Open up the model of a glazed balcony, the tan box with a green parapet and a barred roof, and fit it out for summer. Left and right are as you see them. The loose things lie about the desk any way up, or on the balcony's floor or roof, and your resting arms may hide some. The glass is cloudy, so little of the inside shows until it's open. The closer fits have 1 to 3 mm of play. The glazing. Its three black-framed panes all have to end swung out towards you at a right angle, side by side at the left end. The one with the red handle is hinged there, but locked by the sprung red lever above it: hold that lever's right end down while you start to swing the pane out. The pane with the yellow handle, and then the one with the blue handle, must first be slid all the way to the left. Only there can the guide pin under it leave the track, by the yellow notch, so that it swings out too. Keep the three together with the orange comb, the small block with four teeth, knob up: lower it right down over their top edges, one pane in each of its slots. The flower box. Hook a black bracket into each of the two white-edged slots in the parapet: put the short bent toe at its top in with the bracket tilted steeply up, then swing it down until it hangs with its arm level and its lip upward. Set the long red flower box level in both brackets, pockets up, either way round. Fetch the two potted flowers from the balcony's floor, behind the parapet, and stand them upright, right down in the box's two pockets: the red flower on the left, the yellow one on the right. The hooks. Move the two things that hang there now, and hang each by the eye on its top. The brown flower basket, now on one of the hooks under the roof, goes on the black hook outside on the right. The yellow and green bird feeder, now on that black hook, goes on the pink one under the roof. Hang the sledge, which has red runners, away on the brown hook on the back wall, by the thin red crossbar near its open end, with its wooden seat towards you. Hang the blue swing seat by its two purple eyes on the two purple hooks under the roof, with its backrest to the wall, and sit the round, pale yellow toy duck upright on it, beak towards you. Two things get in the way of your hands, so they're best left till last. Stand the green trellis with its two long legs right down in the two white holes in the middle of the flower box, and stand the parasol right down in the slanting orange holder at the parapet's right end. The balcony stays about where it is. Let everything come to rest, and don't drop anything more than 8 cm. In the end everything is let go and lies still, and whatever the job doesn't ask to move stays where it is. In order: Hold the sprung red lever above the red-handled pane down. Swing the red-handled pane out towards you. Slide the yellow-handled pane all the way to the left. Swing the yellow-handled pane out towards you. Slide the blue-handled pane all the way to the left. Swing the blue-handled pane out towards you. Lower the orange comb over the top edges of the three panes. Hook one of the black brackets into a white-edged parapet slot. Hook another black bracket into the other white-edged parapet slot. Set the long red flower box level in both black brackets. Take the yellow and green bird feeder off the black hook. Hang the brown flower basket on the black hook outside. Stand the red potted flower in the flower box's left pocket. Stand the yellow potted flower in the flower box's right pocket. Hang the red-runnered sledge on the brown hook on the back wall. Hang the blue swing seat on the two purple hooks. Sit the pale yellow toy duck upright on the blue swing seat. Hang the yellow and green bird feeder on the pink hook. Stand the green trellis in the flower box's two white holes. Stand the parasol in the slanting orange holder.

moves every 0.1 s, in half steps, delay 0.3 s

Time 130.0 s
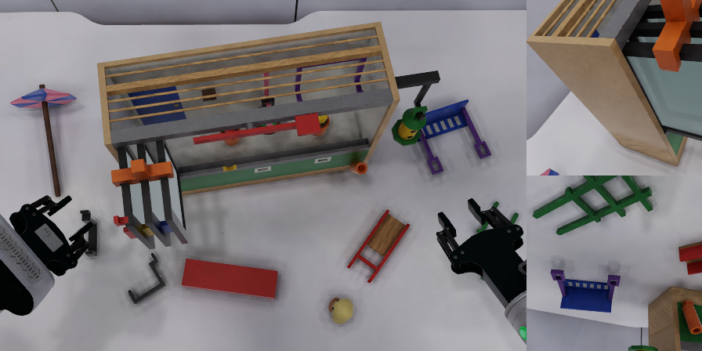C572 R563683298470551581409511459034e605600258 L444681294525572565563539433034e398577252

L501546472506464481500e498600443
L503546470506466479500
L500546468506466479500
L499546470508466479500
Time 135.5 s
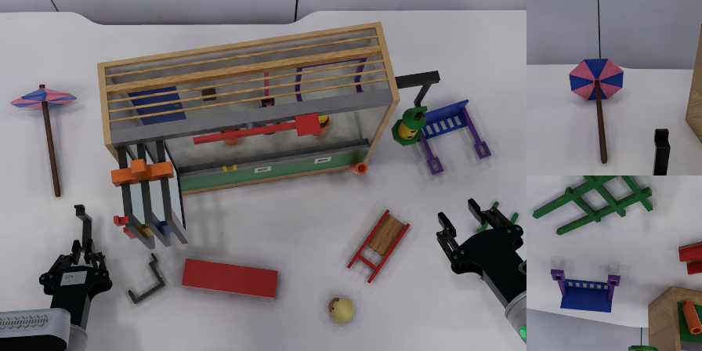C572 R563683298470551581409511459034e605600258 L439706290493551586600501507011e409626225

L565492479467502488490
L567496479465502490490
L574496482465502490490
L576492486465502490490
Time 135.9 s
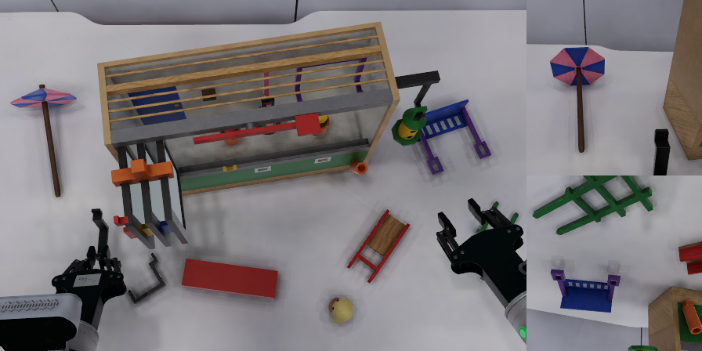C572 R563683298470551581409511459034e605600258 L447702286497564576600498506011e406621230

L551494492479502494490
L553490496480500496490
L561490495474498497490
L570486500479500494490
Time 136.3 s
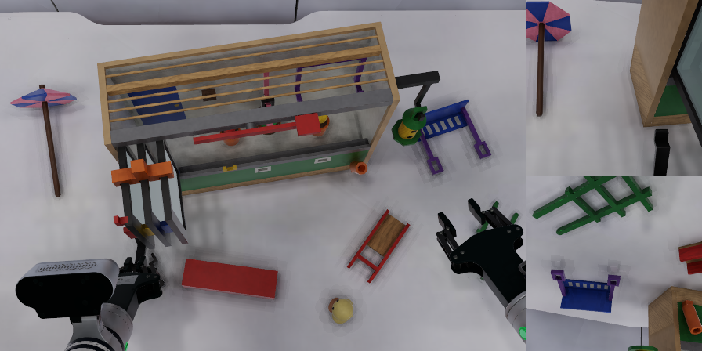C572 R563683298470551581409511459034e605600258 L460701283502581559600493506011e410619240

L566490499478500498490
L568490504476498499490
L582486505476498499490
L550492500486498500490
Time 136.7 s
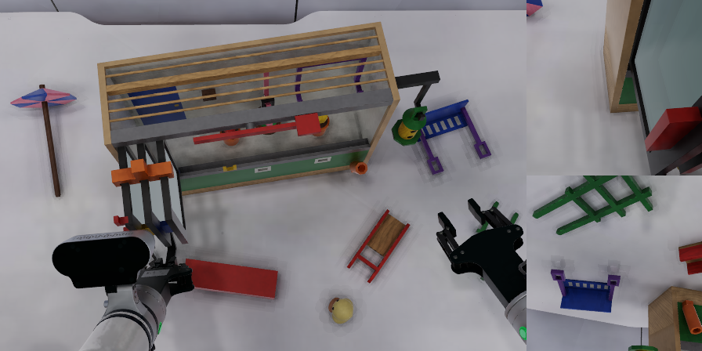C572 R563683298470551581409511459034e605600258 L471700282503589546599493509011e417618249

L554494504486498500490
L559496509480496502490
L581490513478498500490
L552494504486498500490
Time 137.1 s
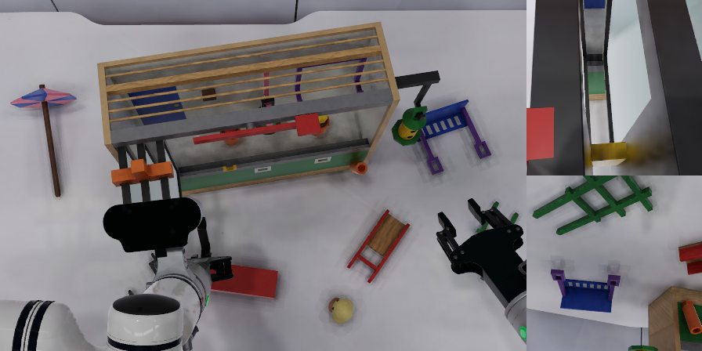C572 R563683298470551581409511459034e605600258 L482698283501594533599494512011e429617257

L545494507488498501490
L545498513484498502490
L551494516486498500490e559464527
L543496509488498501490e550464522
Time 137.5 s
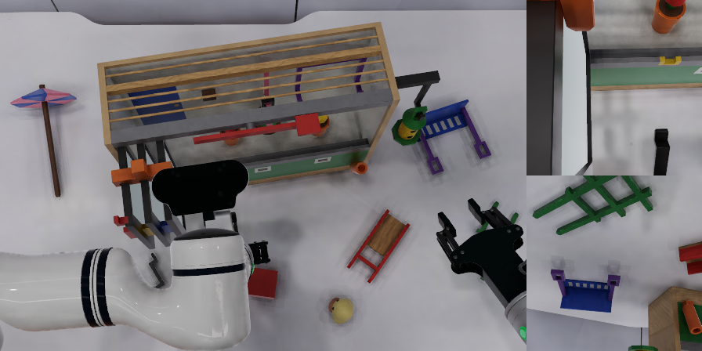C572 R563683298470551581409511459034e605600258 L493697286500598521599497515011e442614262

L533494512492500501490
L523496515
L517498512496500500490
L511500511
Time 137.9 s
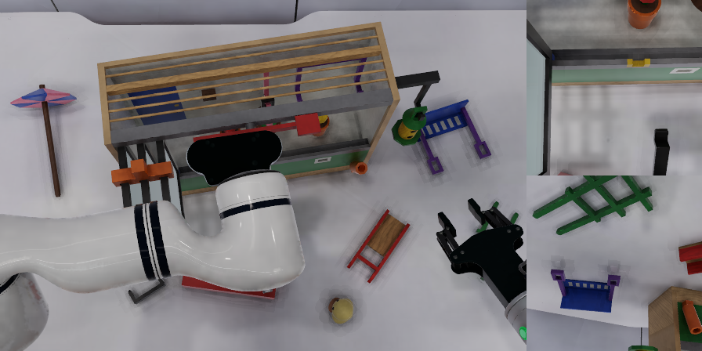C572 R563683298470551581409511459034e605600258 L501696288498599511599500517011e451609266

L511498511498498500490e517478510
L511500511496498500490e517476510
L508496517
L505498513
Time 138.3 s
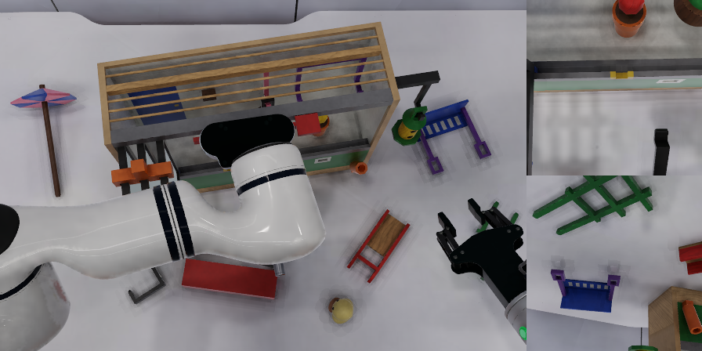C572 R563683298470551581409511459034e605600258 L504696291498600509599501517011e456607267

L506498505
L504500500
hold
hold
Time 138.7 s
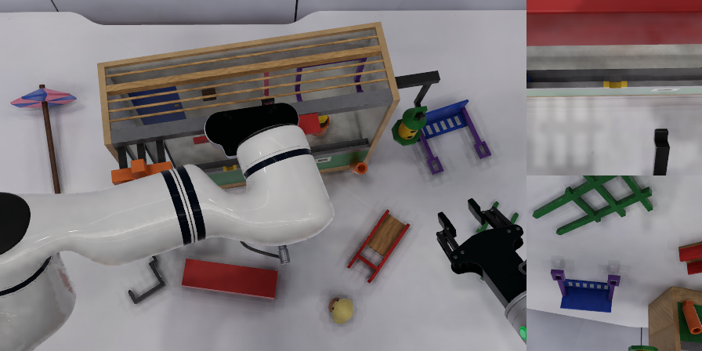C572 R563683298470551581409511459034e605600258 L505696293498600507598501518011e458604268

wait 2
Le505472513
Le510444521
L499494508e515430524
L499494508e516442516
L503494510
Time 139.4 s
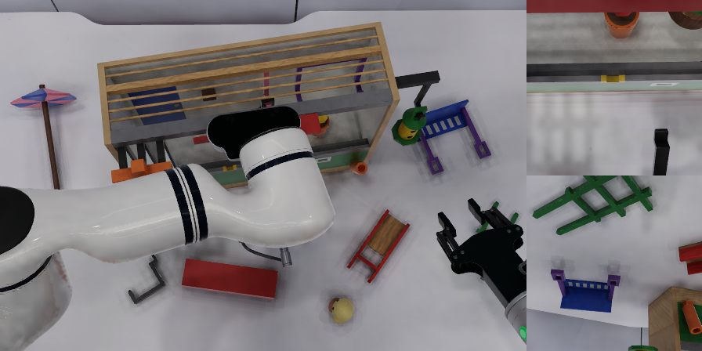C572 R563683298470551581409511459034e605600258 L505697292498600507598501517011e459601269

L504494515
L499498510
L497498506
L498500504
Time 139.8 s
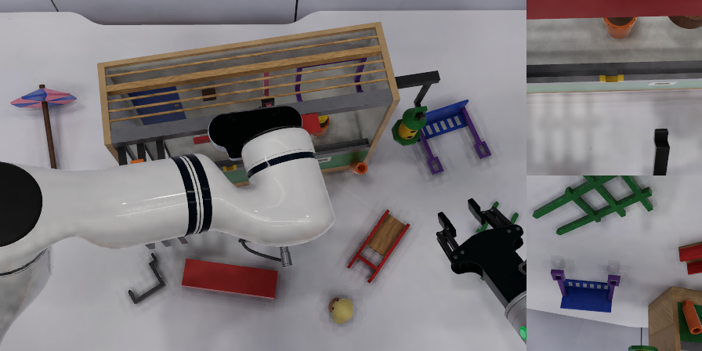C572 R563683298470551581409511459034e605600258 L505696292498600507599501517011e460594272

hold
hold
hold
hold
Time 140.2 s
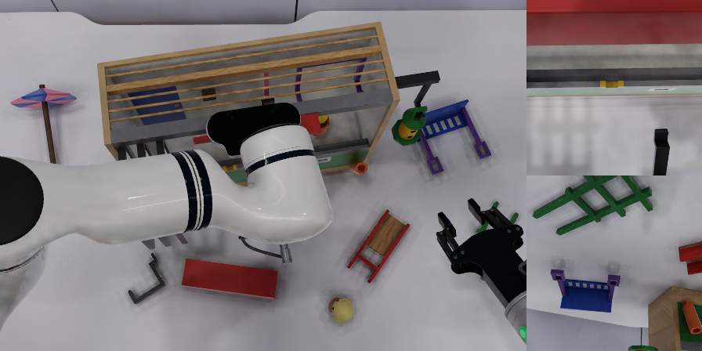C572 R563683298470551581409511459034e605600258 L505696293498600507598500517011e460592272

hold
hold
L499500512
L498498520
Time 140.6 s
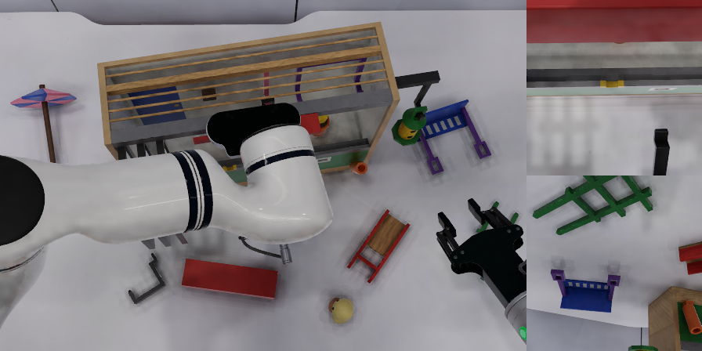C572 R563683298470551581409511459034e605600258 L505696293498600507598500518011e461592272

L498498520
L501500506
L501500506
L501500508
L499500512
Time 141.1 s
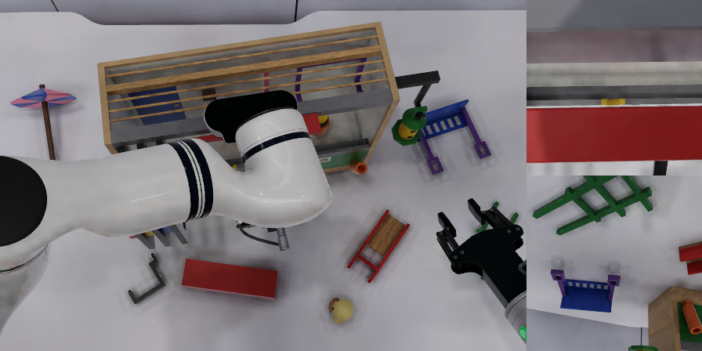C572 R563683298470551581409511459034e605600258 L504696297498600508598501518011e461592272

L499500510
L501500508
hold
hold
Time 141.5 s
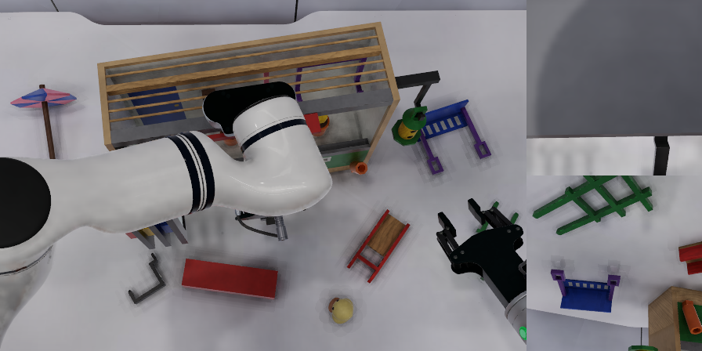C572 R563683298470551581409511459034e605600258 L504695299498600508598501518012e462592272

L502500496
hold
hold
hold
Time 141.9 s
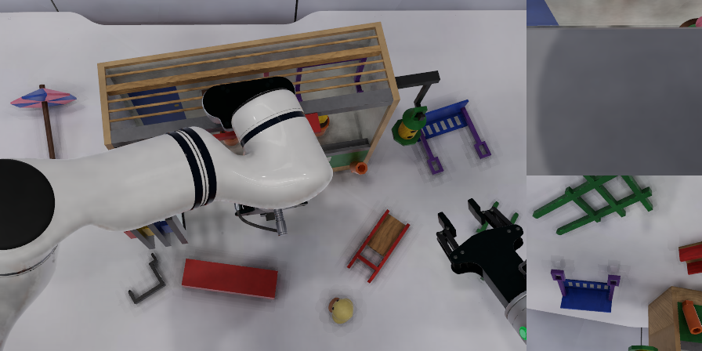C572 R563683298470551581409511459034e605600258 L504695300498600507598501518012e462592272

L500500504498502500508
L499498510
L499498512
L499498510
L499498508
L499498508
L499496508
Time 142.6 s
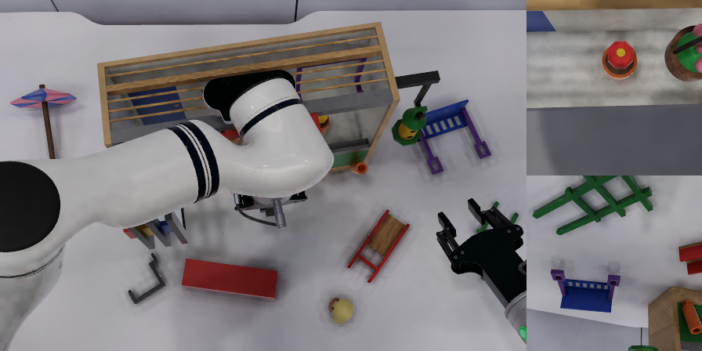C572 R563683298470551581409511459034e605600258 L504695302498600507599501517012e463592271

L499496508
L501498506504500500500
L502502502508500501500
L500504502514500502500
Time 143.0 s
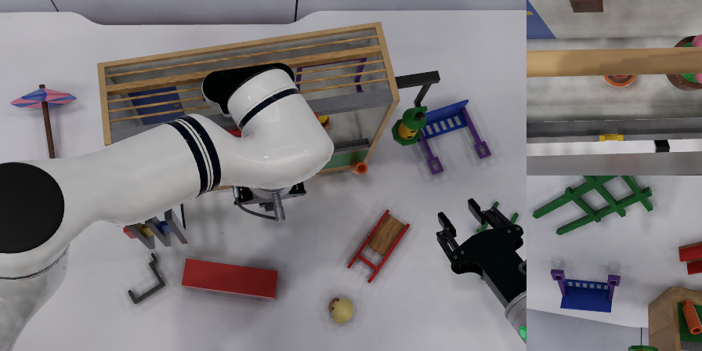C572 R563683298470551581409511459034e605600258 L503695304498600506599501517012e464592271

L498506502516500502500
L498506502514502502500
L498506502514502502500
L498506502516502504500
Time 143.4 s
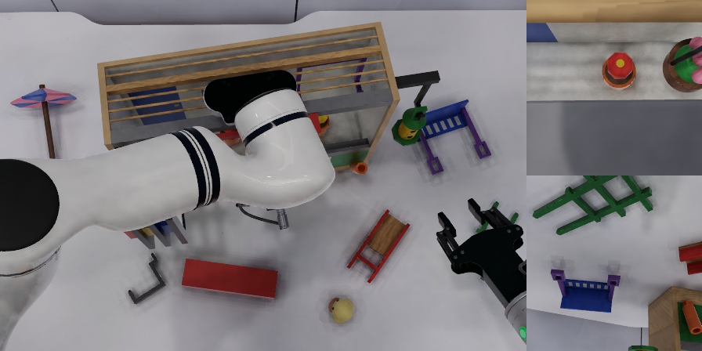C572 R563683298470551581409511459034e605600258 L504695304497599513598500518012e463592272

L498506502516502504500
L500506500514504504500
L500506500514504504500
L502506500516502502500e516492498
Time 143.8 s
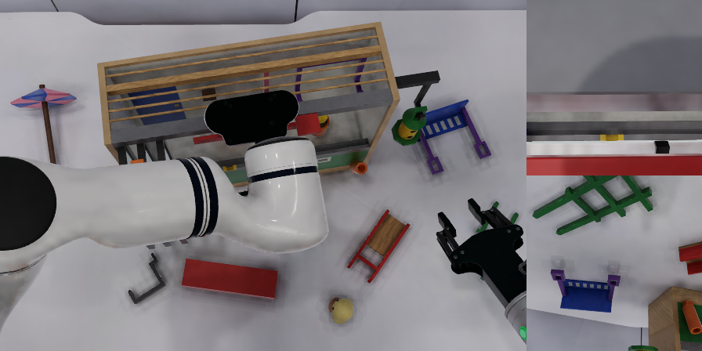C572 R563683298470551581409511459034e605600258 L503696304496597523598500519012e462591272

L502506498516502504500e519494496
L502504498514504504500
L502506498514502504500
L500508498514502504500
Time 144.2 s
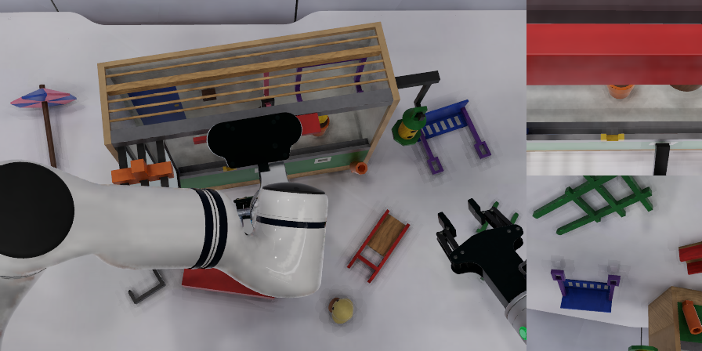C572 R563683298470551581409511459034e605600258 L503698304494594533598500519012e464591271

L502508498516504504500
L500508498516502504500
L502508498514502504500
L502508498514504504500
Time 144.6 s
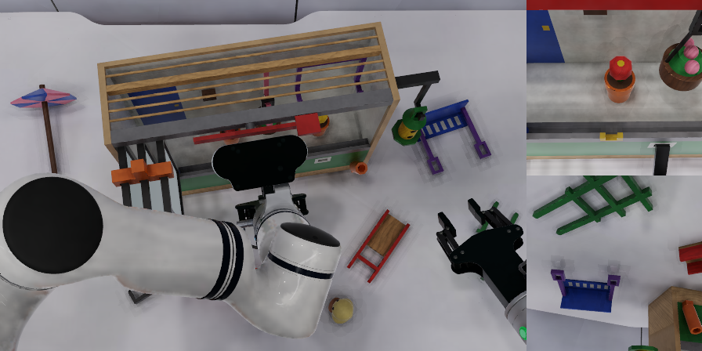C572 R563683298470551581409511459034e605600258 L503699304492590543598500518012e468592270

L500508498514502504500
L500510498512502503500
L502512498510502501500
L500514502
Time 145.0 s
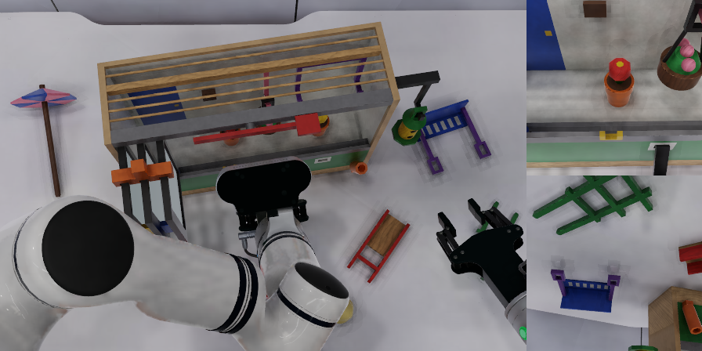C572 R563683298470551581409511459034e605600258 L503700305490585552598500518012e472595267

L500516500
L500514500
L498514502
L498516502
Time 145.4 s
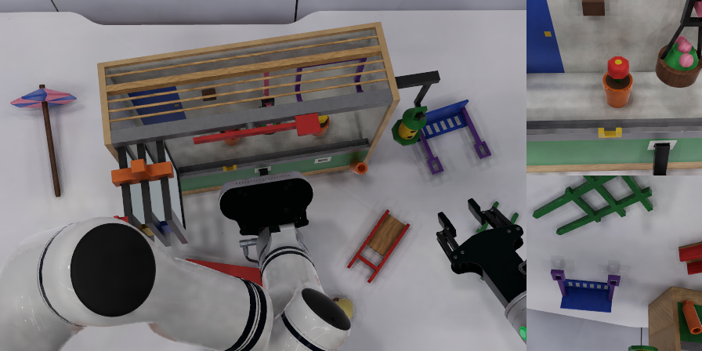C572 R563683298470551581409511459034e605600258 L504702305490582557598500517012e474598265

L498514502
L498514504
L498514504
L498512504e507502495
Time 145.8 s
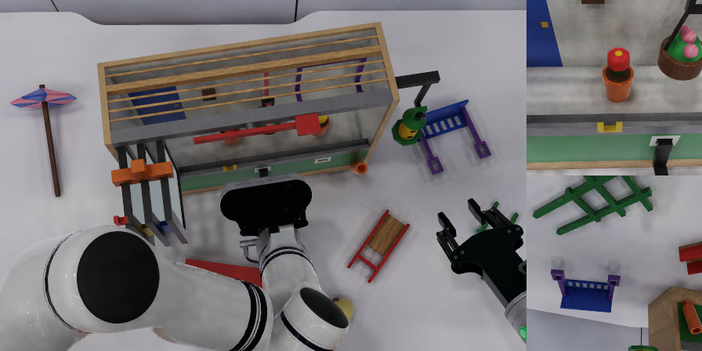C572 R563683298470551581409511459034e605600258 L504705305490582557598500517012e474600264

L498506502
hold
hold
hold
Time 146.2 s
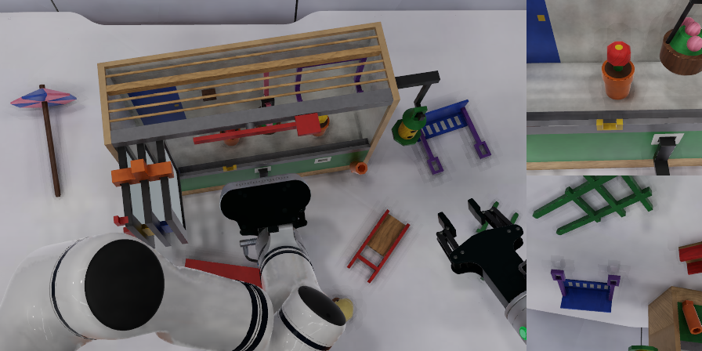C572 R563683298470551581409511459034e605600258 L503707306490582557599500517012e475601263

L500502502500500500522
L500502500500500500522
L500500500500500500515
hold
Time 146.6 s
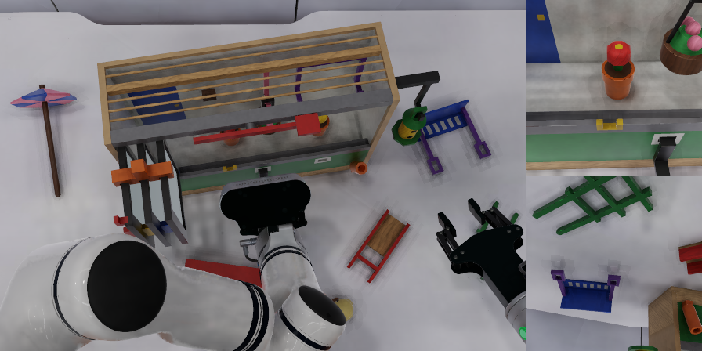C572 R563683298470551581409511459034e605600258 L503707306490582557599500517015e475601263

hold
hold
hold
hold
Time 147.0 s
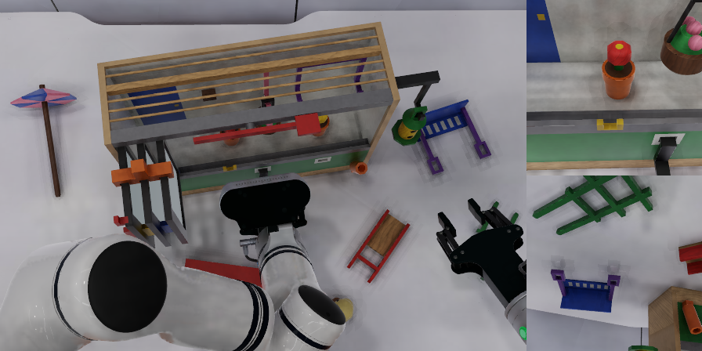C572 R563683298470551581409511459034e605600258 L503707306490582557599500517033e475601263

hold
L500498498
L501494494
L503490492
L503486492
L503482490
L503478488
L498480482496508500500
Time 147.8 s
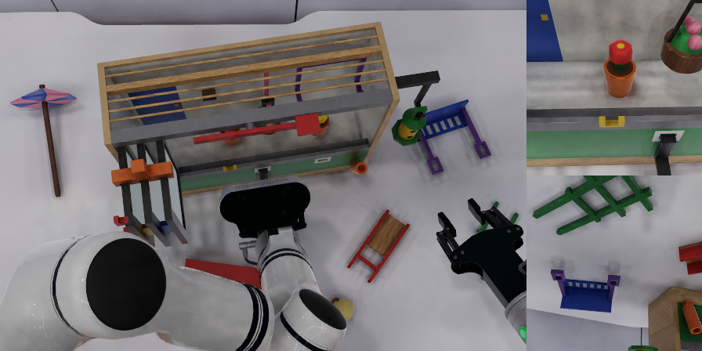C572 R563683298470551581409511459034e605600258 L503706305490582557598500517033e475600264

L489486475492514499500
L478488467490522497500
L468490458486528496500
L461492451487532494500
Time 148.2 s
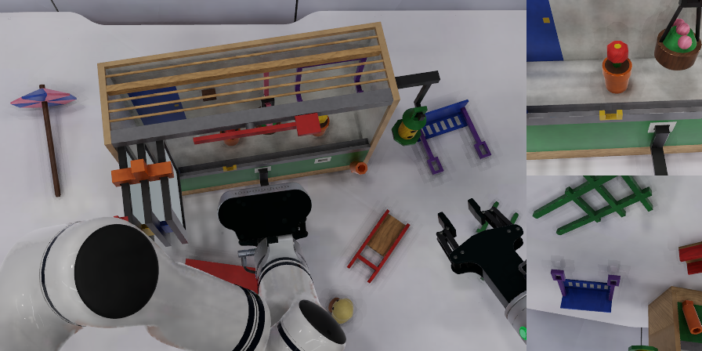C572 R563683298470551581409511459034e605600258 L503703301492583555599500513033e473596266

L459490453489534495500
L455494451489536495495
L453494456493536493495
L444496459499536494495
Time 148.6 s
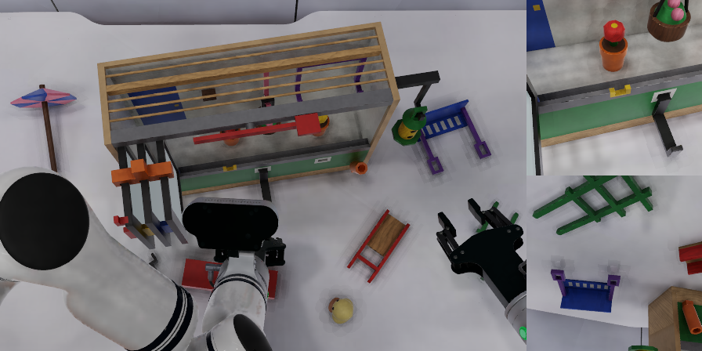C572 R563683298470551581409511459034e605600258 L497701291506588548600497492033e462590272

L440498461501536494500
L436502465505536494495
L433504468509534495495
L458504479504518496500
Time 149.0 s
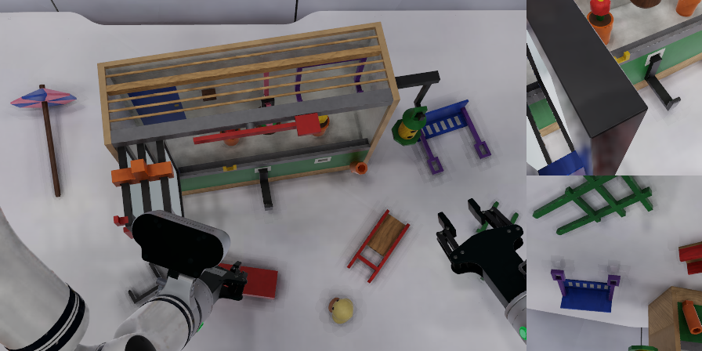C572 R563683298470551581409511459034e605600258 L488700282522589541593493465028e446588274

L456506483504518496500
L446508480509530495500
L445510484506520499500
L449512488508518497495
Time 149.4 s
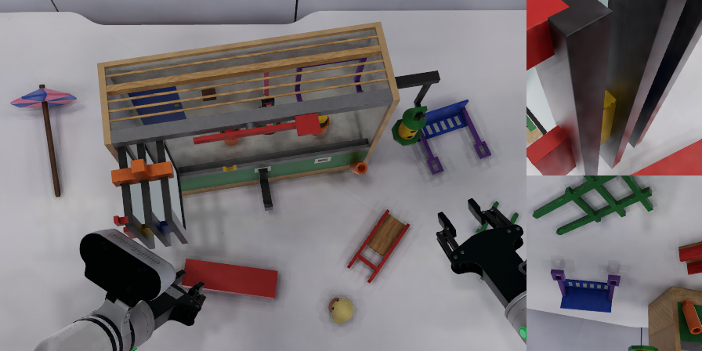C572 R563683298470551581409511459034e605600258 L478701276533586539584492446023e430589271

L449514486511524495495
L443516484508518499500
L459514489508516499500e450506462
L465516492508516497500e458508465
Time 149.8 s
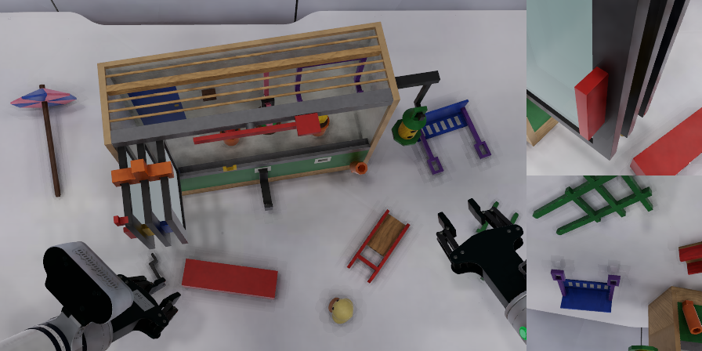C572 R563683298470551581409511459034e605600258 L468703273542582537573494432020e417590266

L463516492506514499500
L471512491506512499500
L481508494504510498500
L488512497504508500500
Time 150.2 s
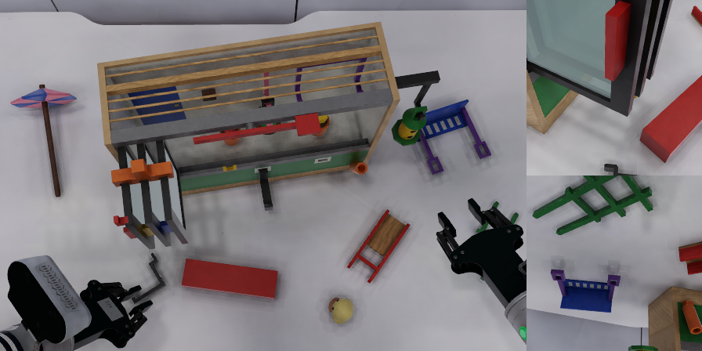C572 R563683298470551581409511459034e605600258 L460706271548579537564497423018e407591259

L498514504504506500500
L502514502502504498500
L504514502502506498500
L502514502502506498500
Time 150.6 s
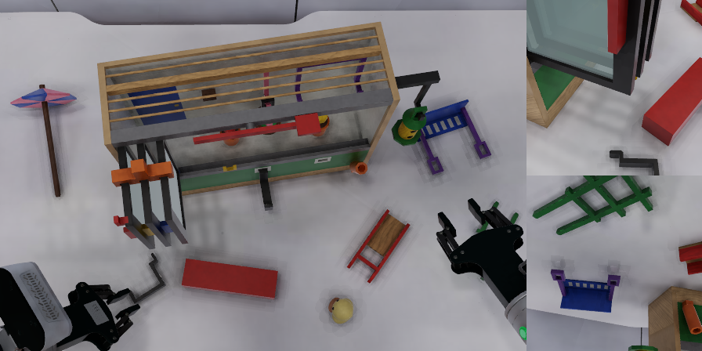C572 R563683298470551581409511459034e605600258 L457708271551578536559499419018e405593257

L502508500
L500504498
hold
hold
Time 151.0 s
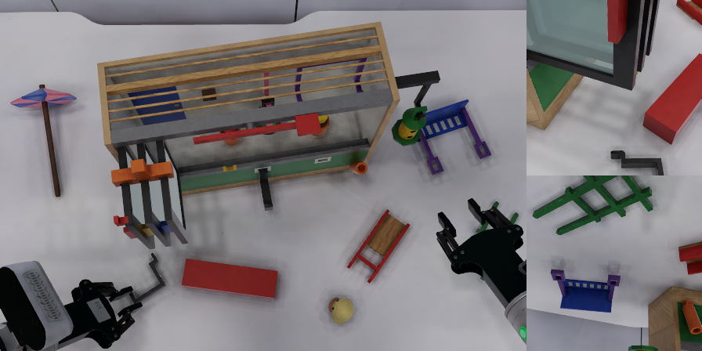C572 R563683298470551581409511459034e605600258 L457710272553577536556500417018e406596256

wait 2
L504502500
L506502503
L511504507
L517504514
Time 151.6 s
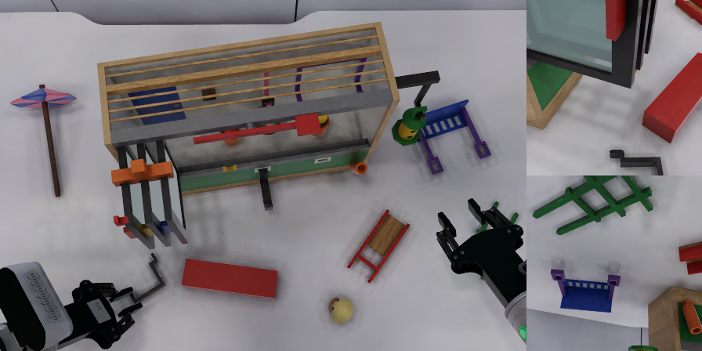C572 R563683298470551581409511459034e605600258 L457710271553577536556499417018e406596256

L519506514
L517508512
L513510510
L511510509
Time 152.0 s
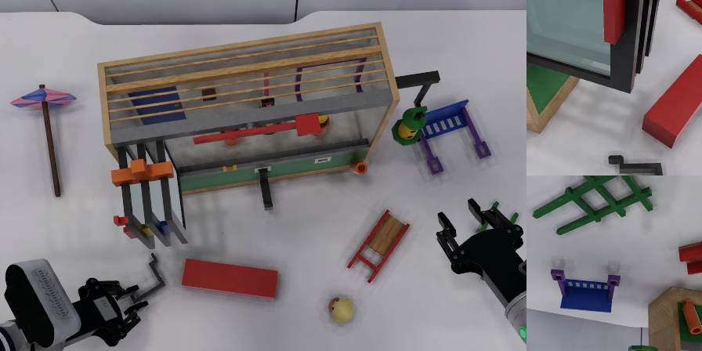C572 R563683298470551581409511459034e605600258 L459711272553577535556499417018e407597257

L511512509
L511512507
L511510507
L509510505
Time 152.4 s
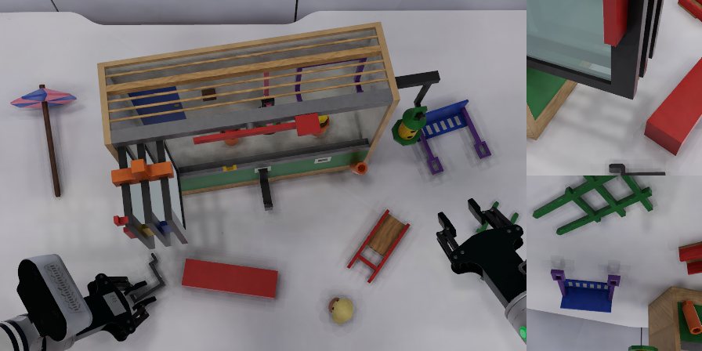C572 R563683298470551581409511459034e605600258 L461713274553577535556500417018e409599258

L506506505
L502502502
L500500502500500502482
L502500500500500500482
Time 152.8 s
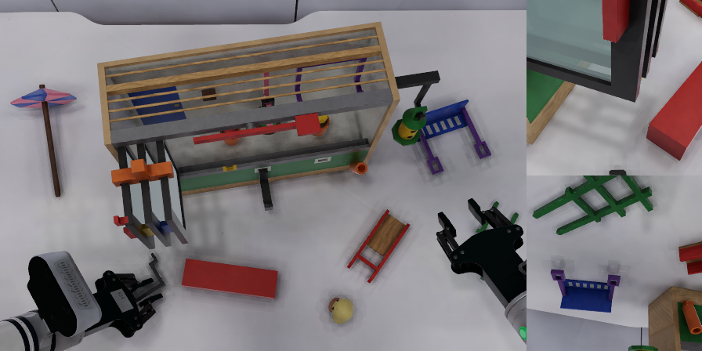C572 R563683298470551581409511459034e605600258 L463715275553577535556500417018e411600258

L502500502500500500491
hold
hold
hold
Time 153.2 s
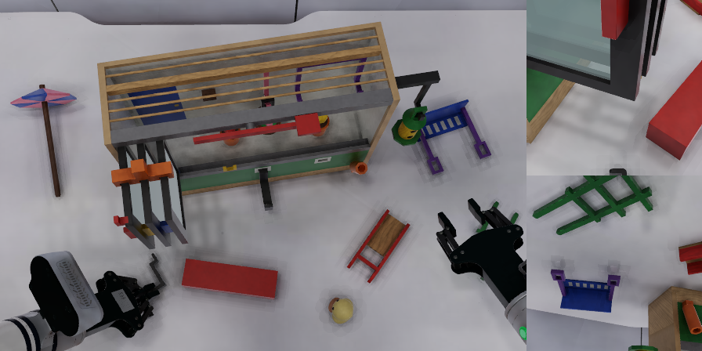C572 R563683298470551581409511459034e605600258 L463716275553577535556500417005e411601258

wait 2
L502486500
L502474500
L498462504
L495458506
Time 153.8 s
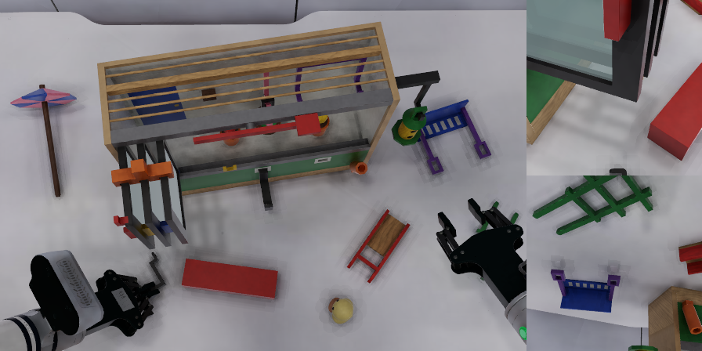C572 R563683298470551581409511459034e605600258 L463715275553577535556500417005e411600258

L495474506
L493492505
L496500500
hold
